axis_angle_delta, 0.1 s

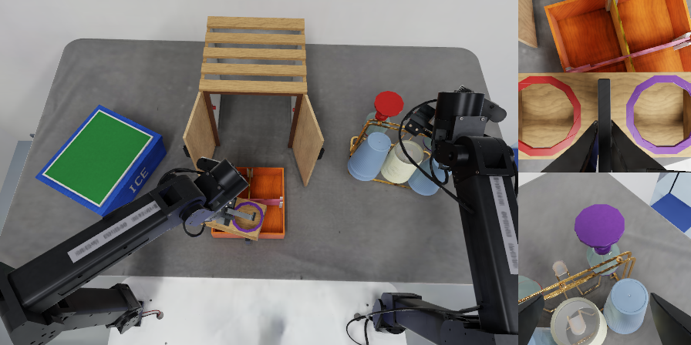R 350 -387 268, 54 -47 -70, -65 -76 1, 83. L 220 86 155, 28 -10 -95, -27 -96 2, 8. Camera 1 1 855, 40 0 -92, 2 -100 1

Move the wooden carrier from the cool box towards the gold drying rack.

right position: 2.1 -0.9 0.0; rotation: 0.08 -0.99 -0.11 2.1; gripper: 8.3
left position: 0.1 -2.2 0.2; rotation: 0.01 -0.13 -0.99 4.4; gripper: 0.0
